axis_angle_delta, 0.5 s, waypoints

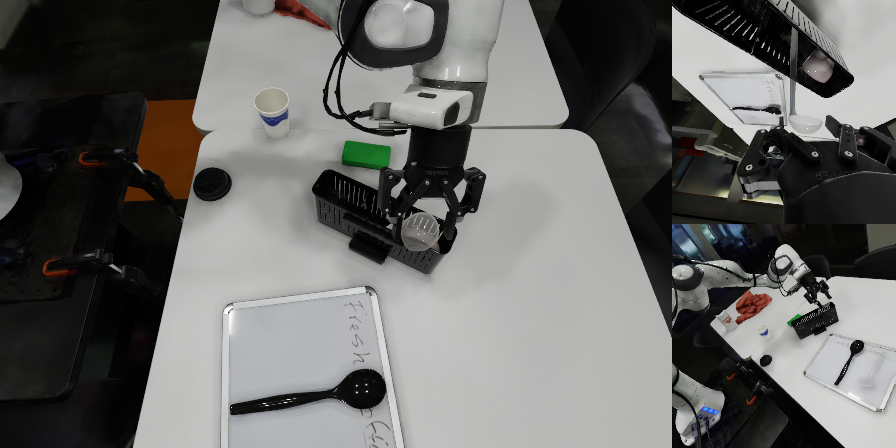R 719 -121 176, -9 -58 -81, 99 0 -11, 75. Camera 584 -340 666, 2 45 -89, 100 -6 -1

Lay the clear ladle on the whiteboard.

position: -0.2 0.3 0.0; rotation: 0.96 -0.23 -0.14 0.7; gripper: 1.3
